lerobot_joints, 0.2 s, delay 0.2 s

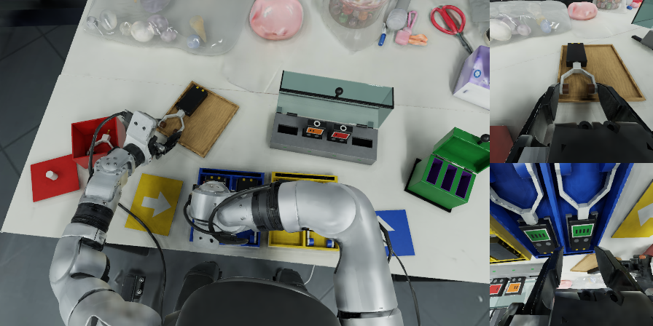R joints -108 -4 100 4 -8 17 60, 249 101 53, 34 9 -94, -2 100 9, 45. L joints -28 50 -18 29 -41 8 -24, 393 241 27, 83 -34 -45, -39 -92 -3, 54. Camera 94 17 692, 34 5 -94, 15 -99 0
{"right_j1.pos": -108.4, "right_j2.pos": -3.8, "right_j3.pos": 100.2, "right_j4.pos": 4.4, "right_j5.pos": -8.4, "right_j6.pos": 16.8, "right_j7.pos": 60.2, "right_grip.pos": 52, "left_j1.pos": -27.7, "left_j2.pos": 50.4, "left_j3.pos": -17.9, "left_j4.pos": 29.1, "left_j5.pos": -41.4, "left_j6.pos": 8.2, "left_j7.pos": -24.5, "left_grip.pos": 63}

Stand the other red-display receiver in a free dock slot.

{"right_j1.pos": -104.6, "right_j2.pos": -18.4, "right_j3.pos": 99.8, "right_j4.pos": -18.7, "right_j5.pos": -17.9, "right_j6.pos": 37.1, "right_j7.pos": 49.1, "right_grip.pos": 52, "left_j1.pos": -26.8, "left_j2.pos": 56.0, "left_j3.pos": -12.5, "left_j4.pos": 21.1, "left_j5.pos": -56.1, "left_j6.pos": 22.7, "left_j7.pos": -31.5, "left_grip.pos": 50}
